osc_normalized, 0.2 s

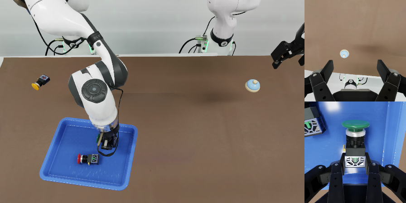R 634 -153 43, -1 0 -100, -98 21 1, 36. L 520 430 336, -8 -2 -100, 12 -99 1, 87. Camera 1014 -17 884, -55 2 -83, 3 100 1

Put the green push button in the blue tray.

[0.000, -0.001, -0.052, 0.000, 0.000, 0.000, 1.00, 0.000, 0.000, 0.000, 0.000, 0.000, 0.000, -0.99]
